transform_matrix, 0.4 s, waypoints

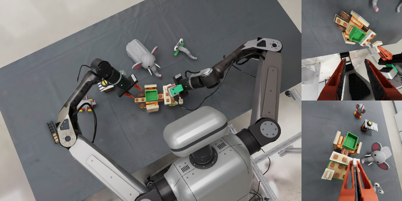R 353 -82 214, 35 56 -75, 93 -10 36, 5. L 400 75 267, -44 -36 -82, 13 -93 34, 42. Camera 151 139 1281, 18 -10 -98, -49 -87 0
right matrix: -0.126 0.930 0.346 0.353 0.823 -0.097 0.560 -0.082 0.554 0.355 -0.753 0.214; gripper: 0.005
left matrix: 0.890 0.127 -0.438 0.400 -0.043 -0.932 -0.360 0.075 -0.454 0.339 -0.824 0.267; gripper: 0.042

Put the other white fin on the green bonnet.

right matrix: 0.121 0.941 0.315 0.351 0.769 -0.290 0.570 -0.122 0.628 0.173 -0.759 0.199; gripper: 0.000
left gripper: 0.043
